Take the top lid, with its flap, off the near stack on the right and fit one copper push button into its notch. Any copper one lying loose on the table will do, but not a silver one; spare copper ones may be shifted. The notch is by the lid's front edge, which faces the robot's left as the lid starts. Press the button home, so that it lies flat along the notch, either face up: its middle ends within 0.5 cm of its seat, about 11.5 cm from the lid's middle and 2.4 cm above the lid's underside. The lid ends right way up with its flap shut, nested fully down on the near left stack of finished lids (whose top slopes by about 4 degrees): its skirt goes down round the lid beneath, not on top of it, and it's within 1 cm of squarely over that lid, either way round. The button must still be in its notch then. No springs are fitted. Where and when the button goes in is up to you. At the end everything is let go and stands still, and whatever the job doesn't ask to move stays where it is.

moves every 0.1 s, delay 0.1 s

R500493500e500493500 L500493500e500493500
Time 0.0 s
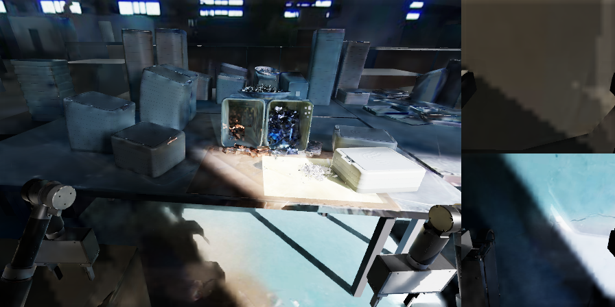C527 R603647333501600503600499504082e615642281 L392645350498600500600502499082e388636293 E500526

R501486501e501486501 L497486500e499486500
R501483502e501481497 L497484501e499481497
R501481501e501478498 L497482500e499479497
R501482500e501481499 L497482499e499481498
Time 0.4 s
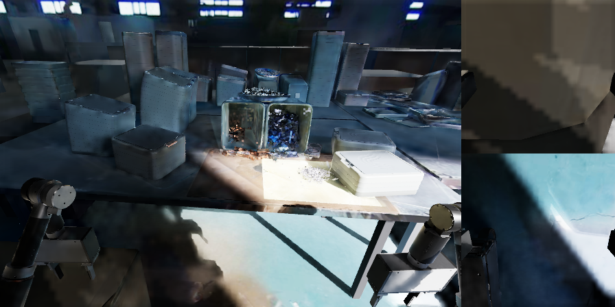C527 R603646333501600504600499504082e615643281 L392645350498600500600502499082e388637293 E500526

R501482500e501481500 L497482499e499482499
R501482502e500480497 L498483501e499481497
R501481501e500479497 L498482500e499479497
R501482500e501480499 L497482499e499481498
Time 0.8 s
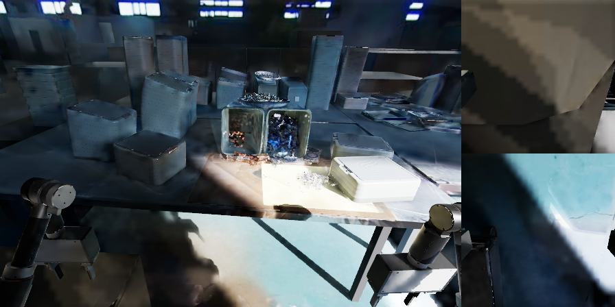C527 R603646333501600504600499504082e615644281 L393645350498600500600502499082e388637293 E500526

R501482500e501482500 L497483500e499482500
R502482501e501482501 L497483500e499482500
R502483502e501480497 L497483501e499481497
R501481501e501479497 L497482500e499479497
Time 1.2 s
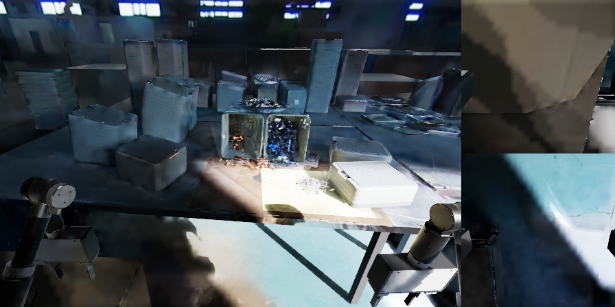C527 R603646333500600504600499504082e615644281 L393645350498600500600502499082e388637293 E500526

R501481500e501480500 L497482499e499481499
R501482501e501482501 L497482500e499482500
R501483502e501480497 L497483501e499481497
R501482500e501479497 L497482499e499479497
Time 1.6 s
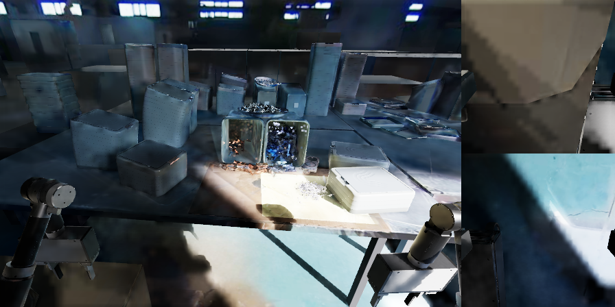C527 R603646333500600504600499504082e615644281 L393645350498600500600502499082e388637293 E500526

R501482500e501481499 L498482499e499481499
R501482500e501481501 L498482500e499482500
R501482501e500480497 L497483501e499481497
R501481501e500479497 L497482500e499479496
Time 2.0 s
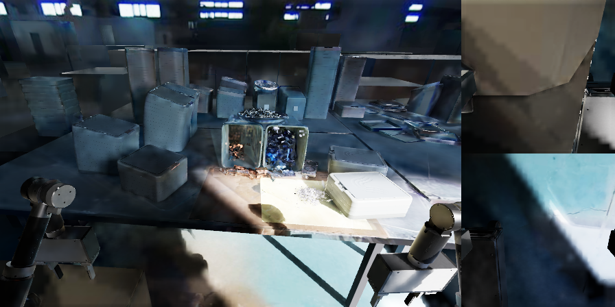C527 R603646333500600503600499504082e615644281 L393644350498600500600502499082e388637293 E500526

R501482501e501480499 L497483499e499481498
R501482501e501482500 L497483499e499482499
R501483501e501480497 L497483501e499481497
R501481500e501479497 L497482500e499479498
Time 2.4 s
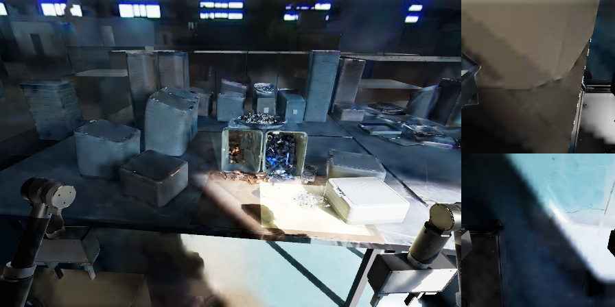C527 R603646333500600504600499504082e615644281 L393645350498600500600502499082e388637293 E500526

R501482500e501481500 L497482499e499481499
R501482501e501482501 L497482500e499482500
R502482502e501480497 L497483501e500480497
R501481501e501479497 L497482500e499479497
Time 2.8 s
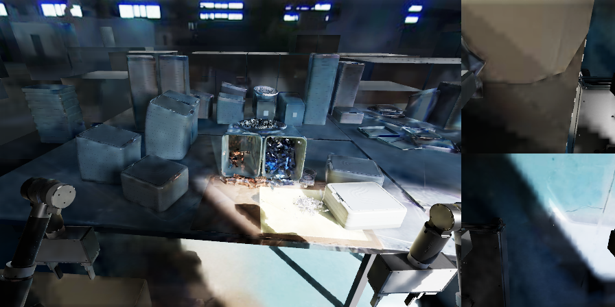C527 R602646333500600504600499504082e615644281 L393645350498600501600502499082e388637293 E500526

R501482500e501481499 L497482499e499481499
R501482500e501482500 L497482499e499482500
R501483502e500480497 L498483501e499481497
R501481501e501479497 L498482500e499479497
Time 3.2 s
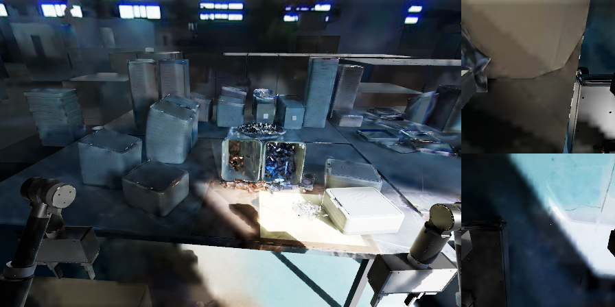C527 R603646333500600504600499504082e615644281 L393645350498600500600502499082e388637293 E500526

R501482500e501480499 L497482499e499481498
R501482501e501482500 L497483500e499482500
R501482501e501482501 L497483500e499482500
R501483501e501480497 L497483500e499481497
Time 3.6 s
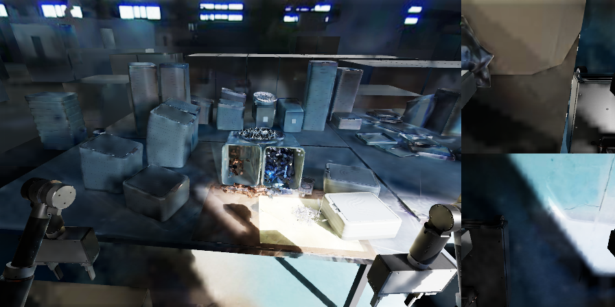C527 R602645333500600503600499503082e615643281 L393644350498600500600502499082e388636293 E500526

R501481500e501479497 L497482500e499479497
R502481500e501480500 L497482500e499481499
R502482501e501482501 L497482500e499482500
R501483502e501480497 L497483501e499481497
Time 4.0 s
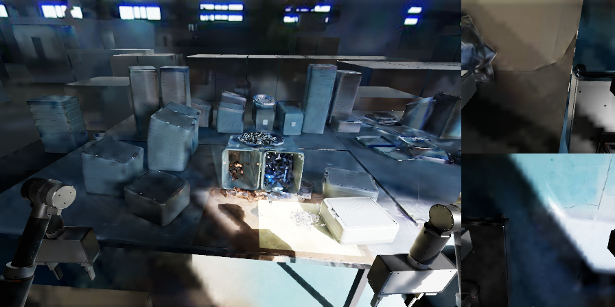C527 R602646333500600503600499504082e615643281 L393644350498600500600502499082e388637293 E500526

R501486501e501483497 L497486499e499484497
R501493500e501492499 L497493499e499492499
R501498501e501496499 L498498501e499497498
R501499501e501497498 L497499500e499497498
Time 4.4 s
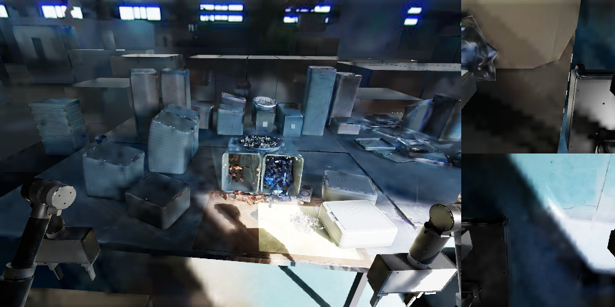C527 R602646333500600504600499504082e615643281 L393644350498600501600502499082e388637293 E500526

Re500497498 L497500500e499498497
Re500497498 L497500500e499498497
R501499501 L497499500
R501499501 L497499500
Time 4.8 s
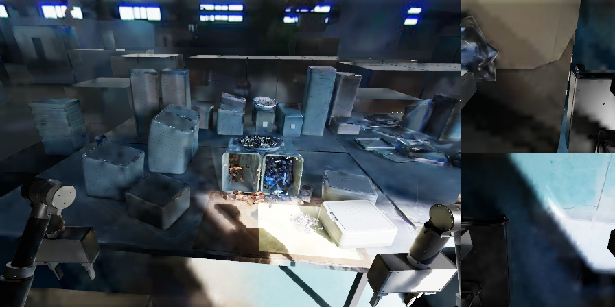C527 R602646333500600503600499504082e615643281 L393644350498600501600502499082e388637293 E500531

R501499500 L497500499
R501499500 L497500500
L498500500
L498499500
L497499500
L497500500
L497500500
L497499500
L497499500
L497500499
L498500500
hold
E500608
E500608
E500562
E500514
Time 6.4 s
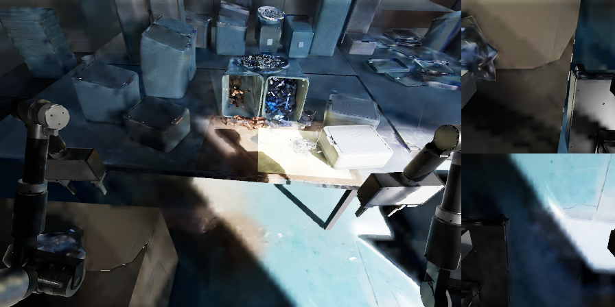C548 R603639331500600503600499503082e615636279 L393638349498600501600502499082e389630292 E500546

hold
B504497499
B508494497
B512491496
B514489495
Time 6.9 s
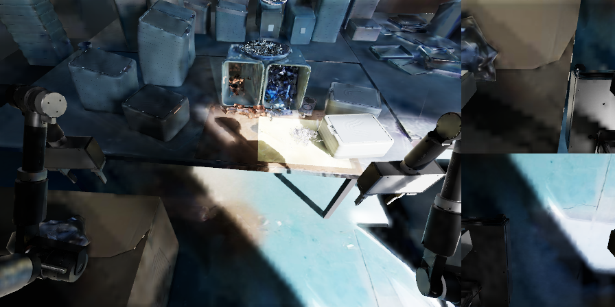C548 R603639331500600503600499503082e615636279 L393638349498600501600502499082e389630292 E500548

B515488495
B515488494
B516488494
B516488494
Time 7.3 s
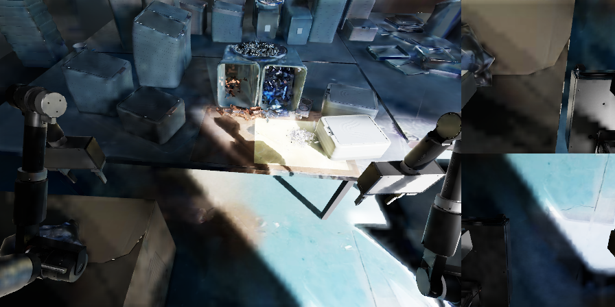C548 R603639331500600503600499503082e615636279 L393638349498600501600502499082e388630292 E500548

B516487494
B516487494
B515487494
B515487494
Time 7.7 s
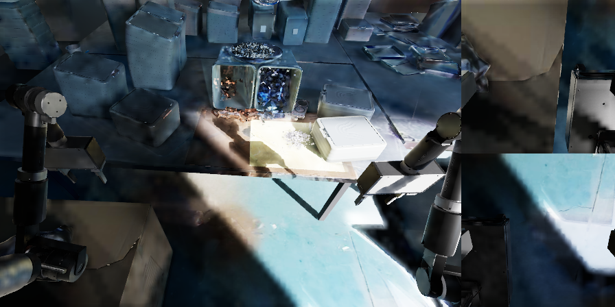C548 R603639331500600503600499503082e615636279 L393638349498600501600502499082e388630292 E500548

B515488494
B515488495
B516488494
B516488494
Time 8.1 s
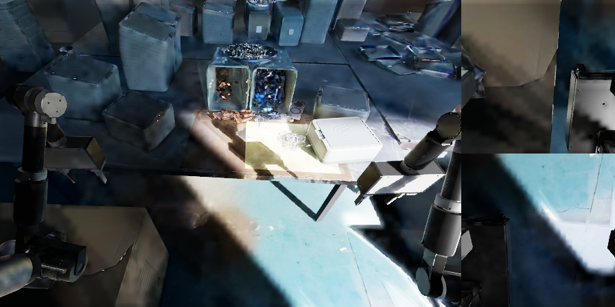C548 R603639331500600503600499503082e615636279 L393638349498600501600502499082e389630292 E500548

B516488494
B516487494
B515487494
B515487494
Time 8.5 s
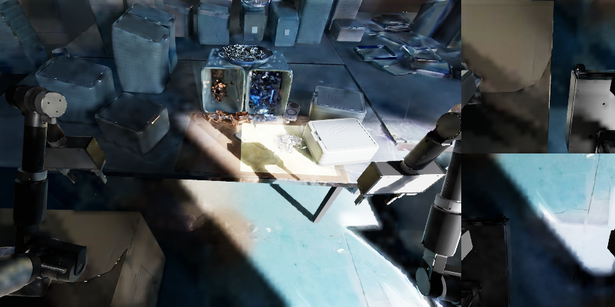C548 R603639331500600503600499503082e615636279 L393638349498600501600502499082e388630292 E500548

B515488494
B516488494
B516488495
B516488495
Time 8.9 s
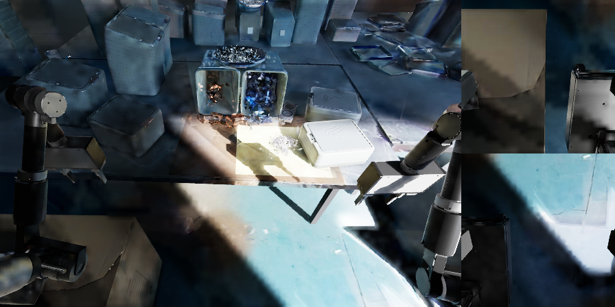C548 R603639331500600503600499503082e615636279 L393638349498600501600502499082e388630292 E500548

B516487494
B515487494
B515487494
B515488494
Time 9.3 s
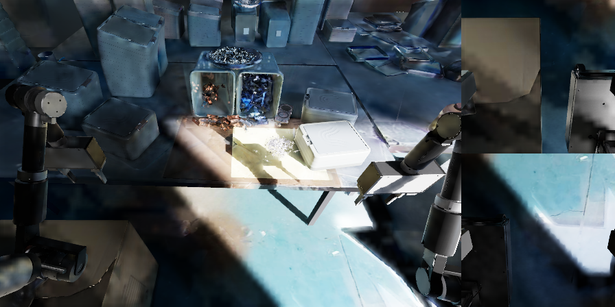C548 R603639331500600503600499503082e615636279 L393638349498600501600502499082e388630292 E500548

B516488494
B516488494
B516488494
B516488494
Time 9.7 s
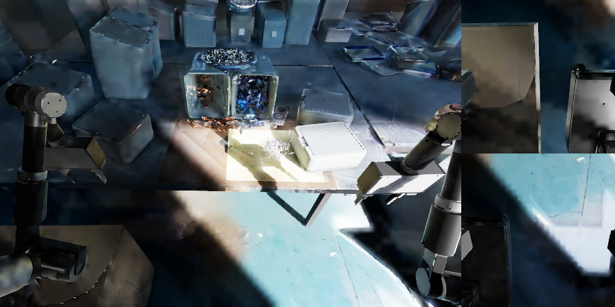C548 R603639331500600503600499503082e615636279 L393638349498600501600502499082e388630292 E500548

B515488494
B515488494
B515487494
B515487495
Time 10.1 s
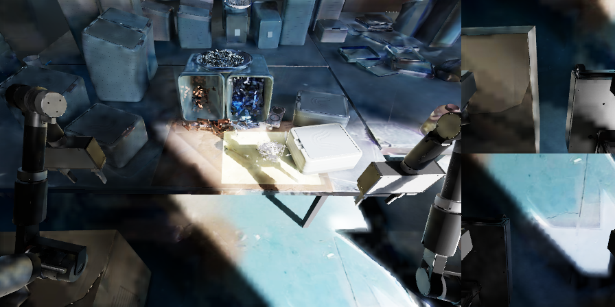C548 R603639331500600503600499503082e615636279 L393638349498600501600502499082e388630292 E500548

B516487495
B516488494
B516488494
B516488494
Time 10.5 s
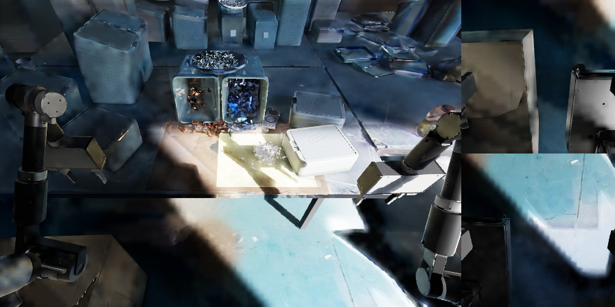C548 R603639331500600503600499503082e615636279 L393638349498600501600502499082e388630292 E500548

B516488494
B515488494
B515488494
B515488494
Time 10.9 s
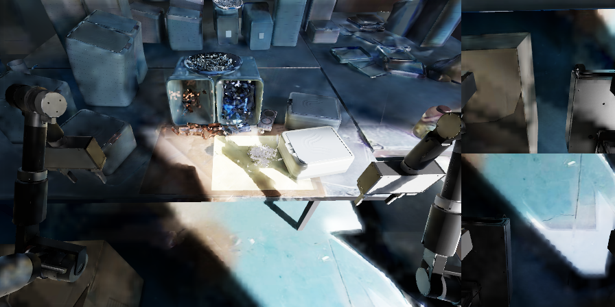C548 R603639331500600503600499503082e615636279 L393638349498600501600502499082e388630292 E500548

B516487494
B516487494
B516487495
B516488494
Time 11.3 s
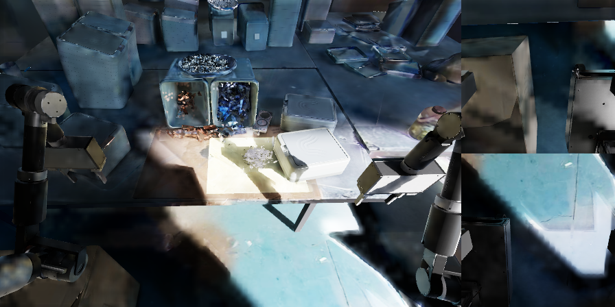C548 R603639331500600503600499503082e615636279 L393638349498600501600502499082e388630292 E500548

B516488494
B516488494
B515488494
B515488494
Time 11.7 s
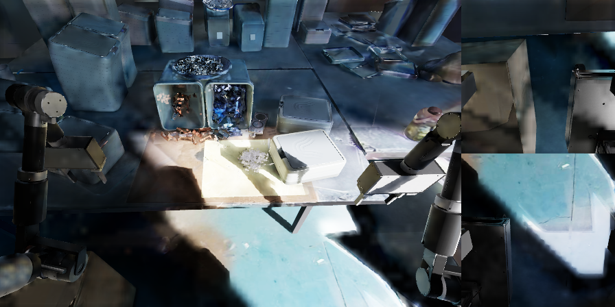C548 R603639331500600503600499503082e615636279 L393638349498600501600502499082e388630292 E500548

B515488494
B516488494
B516487494
B516487495
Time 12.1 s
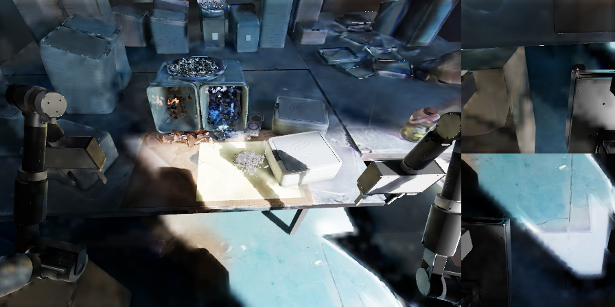C548 R603639331500600503600499503082e615636279 L393638349498600501600502499082e388630292 E500548

B516487495
B515488495
B515488494
B515488494
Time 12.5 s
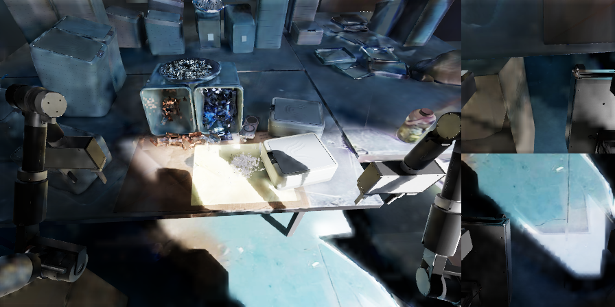C548 R603639331500600503600499503082e615636279 L393638349498600501600502499082e388630292 E500548

B516488494
B516488494
B516488494
B516488494
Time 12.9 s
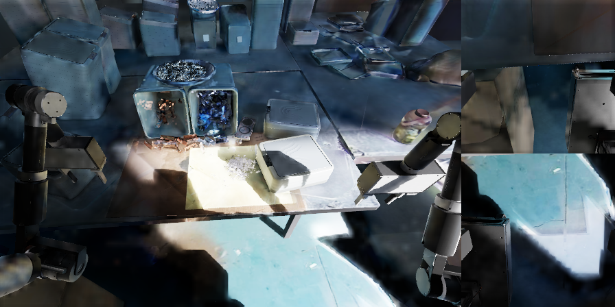C548 R603639331500600503600499503082e615636279 L393638349498600501600502499082e388630292 E500548

B516488494
B516488494
B516487494
B515487494
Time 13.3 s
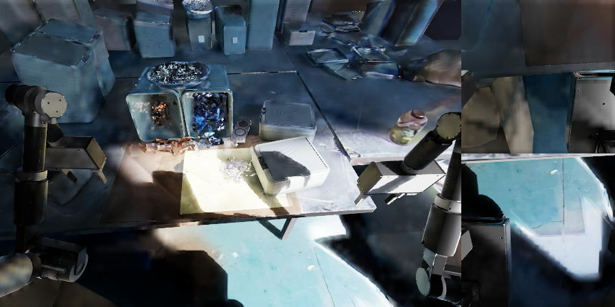C548 R603639331500600503600499503082e615636279 L393638349498600501600502499082e388630292 E500548

B515487494
B515488494
B516488494
B516488495
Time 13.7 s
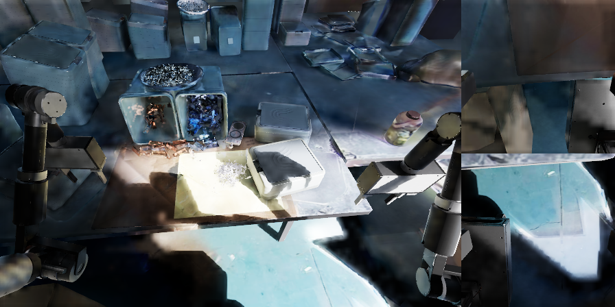C548 R603639331500600503600499503082e615636279 L393638349498600501600502499082e388630292 E500548

B516488495
B516488494
B516488494
B516488494
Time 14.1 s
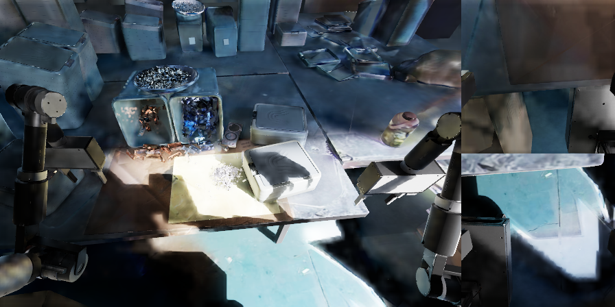C548 R603639331500600503600499503082e615636279 L393638349498600501600502499082e388630292 E500548

B515488494
B515488494
B515488494
B516488494
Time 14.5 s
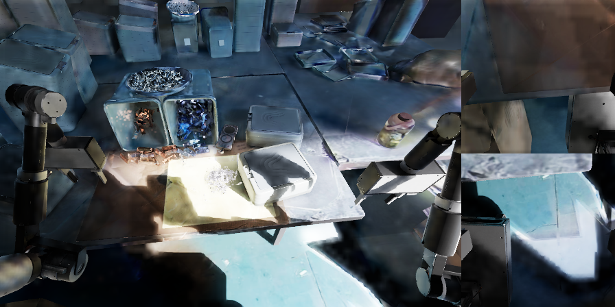C548 R603639331500600503600499503082e615636279 L393638349498600501600502499082e388630292 E500548

B516488494
B516488494
B516487494
B516487494
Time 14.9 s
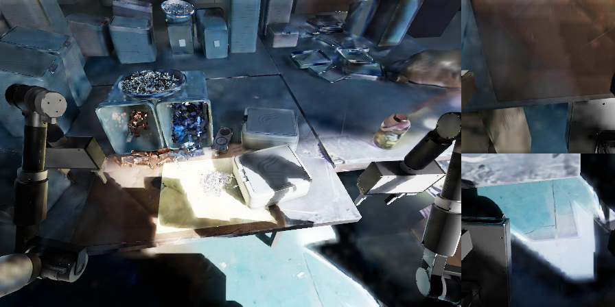C548 R603639331500600503600499503082e615636279 L393638349498600501600502499082e388630292 E500548

B516488494
B516488495
B516488494
B515488494
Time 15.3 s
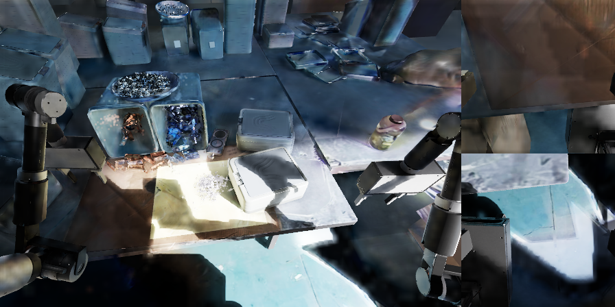C548 R603639331500600503600499503082e615636279 L393638349498600501600502499082e389630292 E500548

B515488494
B515488494
B516488494
B516488495
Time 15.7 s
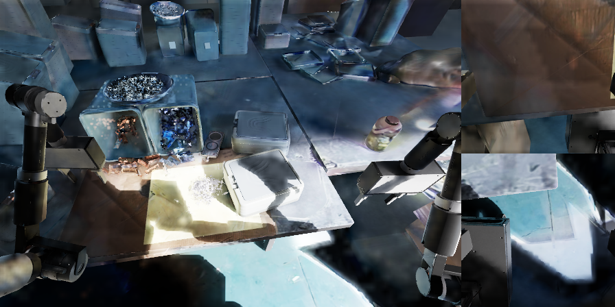C548 R603639331500600503600499503082e615636279 L393638349498600501600502499082e388630292 E500548

B516488495
B516488494
B516488494
B516488494
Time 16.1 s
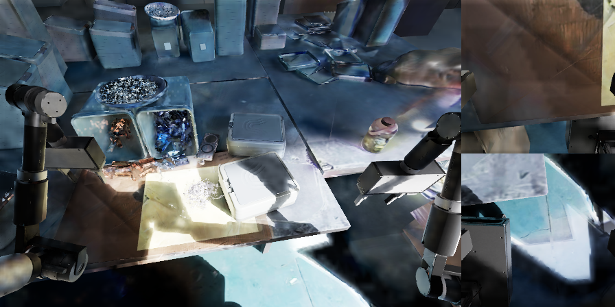C548 R603639331500600503600499503082e615636279 L393638349498600501600502499082e388630292 E500548

B516488494
B516488494
B515488494
B515487494
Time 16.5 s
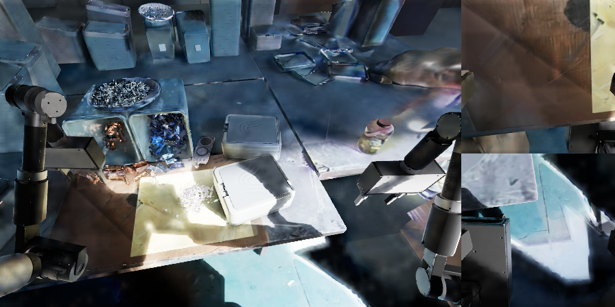C548 R603639331500600503600499503082e615636279 L393638349498600501600502499082e388630292 E500548

B515487494
B512491496
B508494498
B505497499
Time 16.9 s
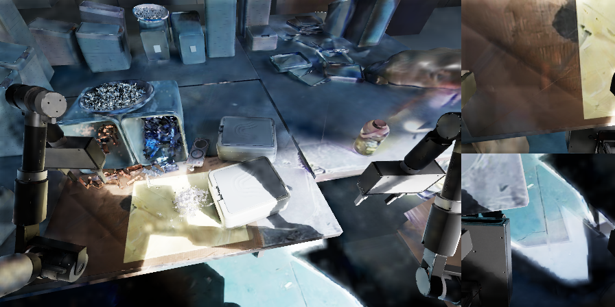C548 R603639331500600503600499503082e615636279 L393638349498600501600502499082e388630292 E500548

hold
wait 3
L502502504500498500500
L503506508500497500500
L506513517500492500495
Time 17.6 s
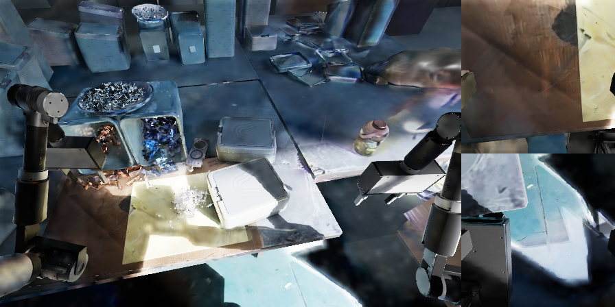C548 R603639331500600503600499503082e615636279 L393639351498600500600502501082e390630292 E500548

L509519525500487499495
L512525531500480499492
L514529536500473499493
L515532536500472499500
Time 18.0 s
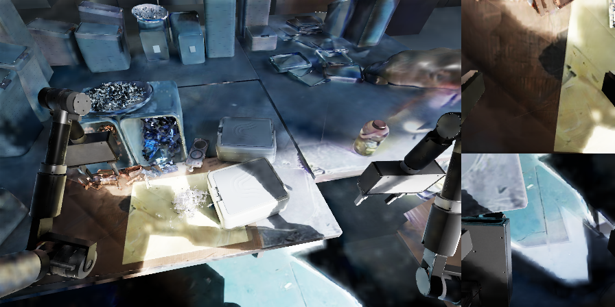C548 R603639331500600503600499503082e615636279 L398650365498600500595501532071e396629294 E500548

L515534535500472499500
L513535528500478498500
L510534522500483499500
L505530513499489500500
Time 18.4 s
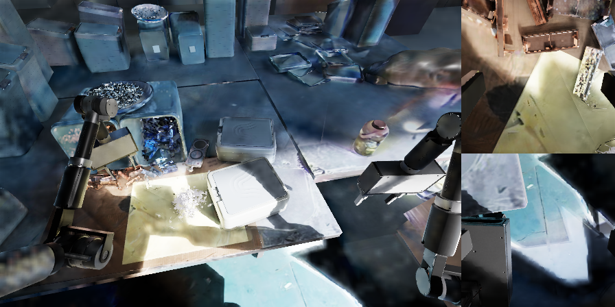C548 R603639331500600503600499503082e615636279 L403665378500600501577500564071e404628296 E500548

L503524505499496499500
L501517501e492503497
L500510500e491503497
L499504500
